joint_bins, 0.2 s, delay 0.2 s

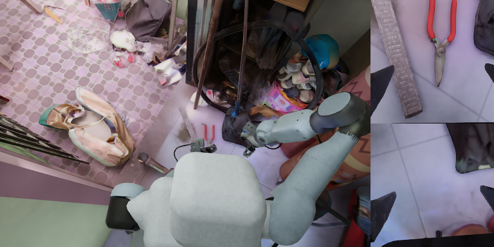R joints 49 60 -139 109 100 -21 3, 340 -272 198, 0 0 -100, 82 -57 1, 101. L joints 69 -81 13 -93 -57 19 -47, 367 -46 89, 54 -21 -82, 13 -94 32, 101. Camera 3 53 1427, 35 2 -94, 7 -100 1

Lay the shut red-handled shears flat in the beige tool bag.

128 128 128 128 128 128 128 255 102 125 152 144 102 130 104 255
